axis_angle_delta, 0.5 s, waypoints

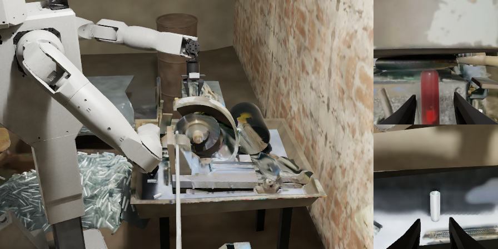R 396 -58 26, 0 1 -100, 45 89 1, 32. L 625 -3 345, -14 -35 -93, -93 37 0, 43. Camera -171 -1661 1260, 36 79 -50, 91 -42 0

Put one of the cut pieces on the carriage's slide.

right position: -0.2 0.1 -3.3; rotation: -0.31 0.11 -0.95 1.3; gripper: 3.0
left gripper: 4.3
